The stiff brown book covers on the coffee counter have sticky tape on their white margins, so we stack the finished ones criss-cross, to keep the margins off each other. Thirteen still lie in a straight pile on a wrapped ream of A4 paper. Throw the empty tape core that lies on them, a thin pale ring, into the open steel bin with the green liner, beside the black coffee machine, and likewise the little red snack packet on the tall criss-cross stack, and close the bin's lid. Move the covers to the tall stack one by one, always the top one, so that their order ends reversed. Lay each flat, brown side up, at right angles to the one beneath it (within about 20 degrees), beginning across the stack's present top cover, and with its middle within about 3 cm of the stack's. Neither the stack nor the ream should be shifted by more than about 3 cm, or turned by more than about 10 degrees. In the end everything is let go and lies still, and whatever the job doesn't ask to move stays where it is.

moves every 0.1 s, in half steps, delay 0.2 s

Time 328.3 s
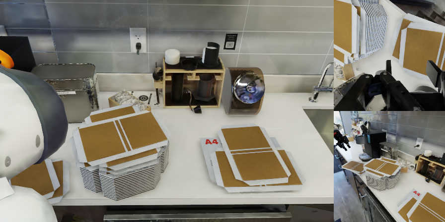C538 R389637381549582531432558456055e453549297

R691508565502510496500
R688516570504512492500
R685518576504512489500
R680518577504512486500
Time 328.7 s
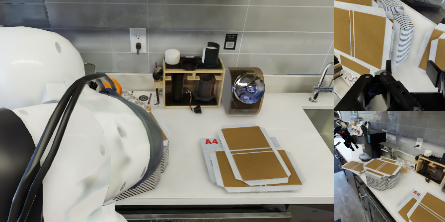C538 R417633391548583528428555458055e477555299

R679516578505512488500
R675516583505512488500
R676512588505514488500
R676510590505514488500
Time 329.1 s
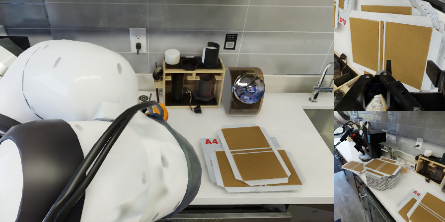C538 R444635402552582524427558464055e486559297

R675508592505514488500e508512519
R676508593504514486500
R676508593504514486500
R673510593503514485500
